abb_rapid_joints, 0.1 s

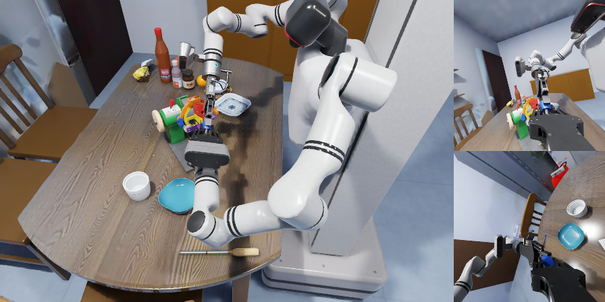R joints 54 95 -108 -86 -85 -66 -149, 313 99 280, -4 82 -57, 29 -54 -79, 34. L joints -18 -77 129 60 -170 -79 -223, 313 120 269, 20 -98 -2, -96 -19 -22, 27. Camera 158 725 807, 11 -70 -71, -99 -15 -1
T_ROB_R: MoveAbsJ [54.4,94.8,-108.3,-86.3,-84.8,-65.7,-149.3], vmax, fine, tool0;
T_ROB_R: g_MoveTo 33.8;
T_ROB_L: MoveAbsJ [-17.9,-76.8,129.3,59.7,-169.7,-78.6,-223.1], vmax, fine, tool0;
T_ROB_L: g_MoveTo 27.0;

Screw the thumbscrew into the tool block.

T_ROB_R: MoveAbsJ [54.4,94.8,-108.3,-86.3,-84.8,-65.7,-149.2], vmax, fine, tool0;
T_ROB_R: g_MoveTo 29.4;
T_ROB_L: g_MoveTo 0.0;
